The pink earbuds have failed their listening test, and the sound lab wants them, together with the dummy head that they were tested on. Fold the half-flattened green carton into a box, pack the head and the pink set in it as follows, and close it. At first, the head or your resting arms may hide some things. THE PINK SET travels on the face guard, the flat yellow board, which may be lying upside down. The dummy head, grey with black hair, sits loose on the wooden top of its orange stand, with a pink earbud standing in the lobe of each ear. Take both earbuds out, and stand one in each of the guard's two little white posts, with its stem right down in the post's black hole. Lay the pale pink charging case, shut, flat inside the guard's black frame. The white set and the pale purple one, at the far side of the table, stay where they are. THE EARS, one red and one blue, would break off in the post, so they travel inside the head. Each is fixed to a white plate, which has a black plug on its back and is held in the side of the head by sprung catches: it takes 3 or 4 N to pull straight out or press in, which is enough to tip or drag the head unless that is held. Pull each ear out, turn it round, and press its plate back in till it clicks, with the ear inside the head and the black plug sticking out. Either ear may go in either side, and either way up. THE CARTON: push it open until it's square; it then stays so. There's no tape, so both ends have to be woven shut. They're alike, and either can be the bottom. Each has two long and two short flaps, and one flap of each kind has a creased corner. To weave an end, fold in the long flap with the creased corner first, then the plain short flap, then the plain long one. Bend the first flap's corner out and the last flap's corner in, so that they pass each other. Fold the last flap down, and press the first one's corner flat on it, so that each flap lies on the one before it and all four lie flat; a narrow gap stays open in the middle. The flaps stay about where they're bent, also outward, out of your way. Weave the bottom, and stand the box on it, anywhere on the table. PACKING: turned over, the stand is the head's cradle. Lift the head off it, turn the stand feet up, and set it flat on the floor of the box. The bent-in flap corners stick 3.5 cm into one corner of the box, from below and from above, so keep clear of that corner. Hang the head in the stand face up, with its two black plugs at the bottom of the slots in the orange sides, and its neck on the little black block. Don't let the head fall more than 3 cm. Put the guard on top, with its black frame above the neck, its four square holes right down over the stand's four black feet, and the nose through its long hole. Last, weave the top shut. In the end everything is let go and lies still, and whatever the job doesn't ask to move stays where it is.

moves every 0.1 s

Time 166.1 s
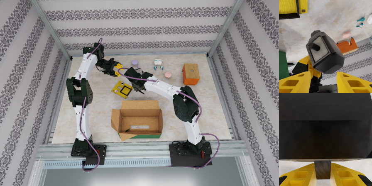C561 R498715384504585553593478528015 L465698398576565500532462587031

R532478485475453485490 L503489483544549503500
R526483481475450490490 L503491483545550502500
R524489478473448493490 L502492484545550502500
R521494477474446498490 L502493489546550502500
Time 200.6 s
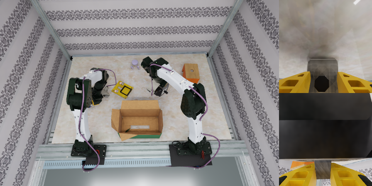C561 R534704382534590528427507568015 L415734362456583466559498420032

hold
hold
L501500500500500500468
L501500500500500500468
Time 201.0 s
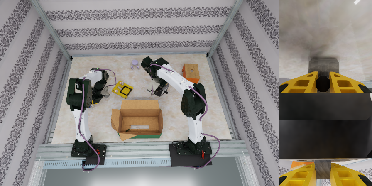C561 R534704382534590528427507568015 L415734362456583466559499419013

L501500500500500500487
L500500500500500500487
L500500500500500500487
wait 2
L500484500
L500468500
L505455502503497498490
L510446504506493497490
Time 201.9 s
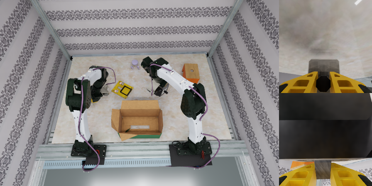C561 R534704382534590528427507568015 L415727364456584469559501420014

L528454508516481489490
L546467509523469482490
L561478512526460473490
L571483519529455468490
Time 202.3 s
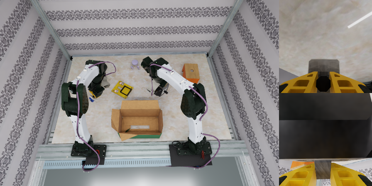C561 R534704382534590528427507568015 L425716367474595480578508438013

L576488527528453462490
L579490530526452457490
L584492533520454451490
L588491538517456446490
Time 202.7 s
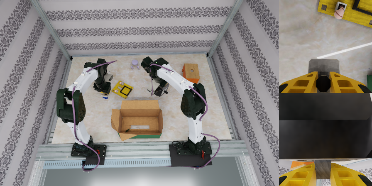C561 R534704382534590528427507568015 L440714371506600499596494472013

L593488544513461440490
L596484547509466436490
L601479551503474432490
L604473553499482429490
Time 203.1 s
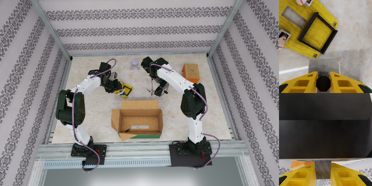C561 R534704382534590528427507568015 L466716380555581519581443510013

L607474553492495430490
L606482548485506432490
L596484535483515442490
L587473527487520450490
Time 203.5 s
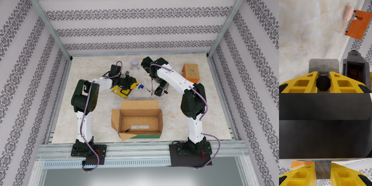C561 R534704382534590528427507568015 L494723393589544512539413530013

L567460509497518463490
L549458494503514474490
L536467481505510483490
L530477478505508489490
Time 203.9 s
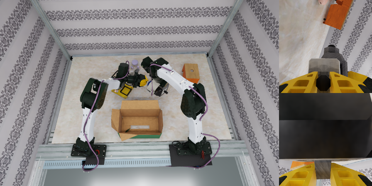C561 R534704382534590528427507568015 L509717393597525503523407530014

L520484483504506492490
L512483491505505493490
L506481499507503493490
R498500502 L505481500507503493490
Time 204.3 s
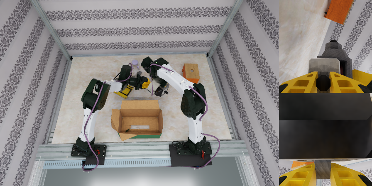C561 R535704382535590527427508568015 L512718390597524501522408532014

R498500502 L504482500507503493490
R498500502 L504482500507503494490
R499500502 L504484499507504494490
R499500502 L503487498506504495490
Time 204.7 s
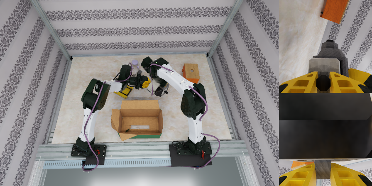C561 R535704382535590528427507568015 L513715390598521501520406529014

R499500502 L503489498505503496490
R499501502 L502493499503502497490
L501496499
L501498500
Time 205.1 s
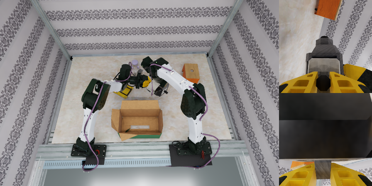C561 R534704382534590528427506568015 L514713390598518500517405525014

hold
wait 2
L502502502499501501490
L504502502499502501490
L506503503498503502490
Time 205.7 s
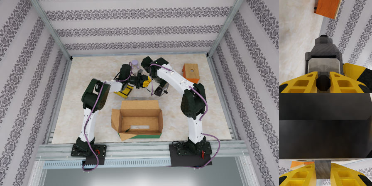C561 R534704383534590528427506568015 L514712390598517499517405525014

L508504504498503502490
L508507502498502502490
L508513500498501502490
L509513499
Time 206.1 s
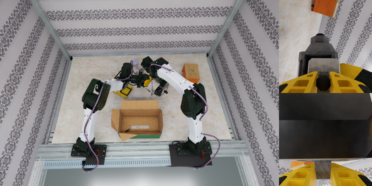C561 R534704383534589529427506568015 L516710389598517497517405525014

L507513501
L506513502
L506513502
L506513502
L506513502
L506513502
L505513502
L504512500
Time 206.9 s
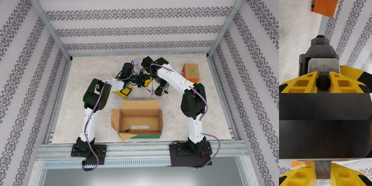C561 R535704382535589528427507568015 L517711390598517497518405525014

L502510500
L501507499
L497504503
R501501498 L494501506
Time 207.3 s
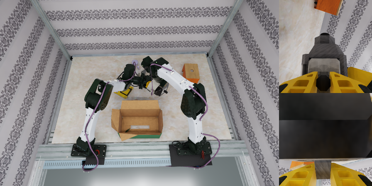C561 R534704383534590529427506569015 L519713388598518495519405526014

L494501505
L496501504
L496501504
L496501503
L497500503
L498500502
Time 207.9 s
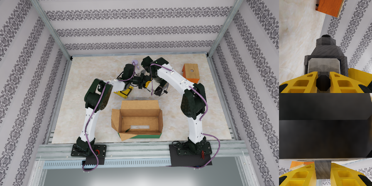C561 R534704383534590529427506569015 L518714389598519496519405526014

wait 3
L500498500
L500498500
L500497500
L501497501502501500490
L501497501
L501496501
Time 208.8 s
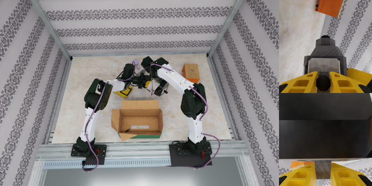C561 R534704383534590528427506568015 L518714389598519496520405525014

L501496499
L502497498
L503497497
L504497496
L505497495
L506497494
R497499503502500501490 L508496489500502499490
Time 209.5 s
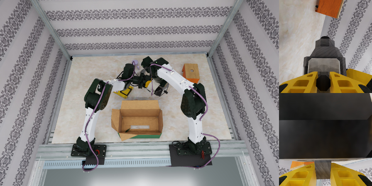C561 R534704383534590528427506568015 L518714389598519496520405525014

R493498507504500503490 L510496485499504499490
R489497511506500505490 L512495481499505498490
R486496515508500507490 L513495477499507498490
R483495518510501508490 L513495475498508498490
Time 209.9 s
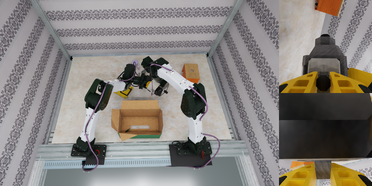C561 R535704383534590528428506569015 L520714388598519495520405524014

R479494521511500510490 L515495471498509498490
R480494520511500510490 L514495472498509498490
R480494520511500510490 L514495472498509498490
R480494520510500509490 L512495474497508498490
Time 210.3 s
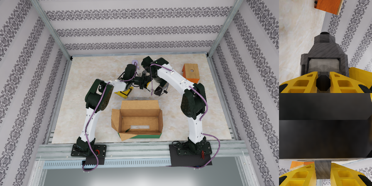C561 R534704383534590529428505569015 L521714387598519494520405524014

R481494519510500509490 L510495475497508498490
R481494519510500509490 L510495475497508498490
R481494519510500509490 L510495476498508498490
R485495515508500507490 L506496483499506499490
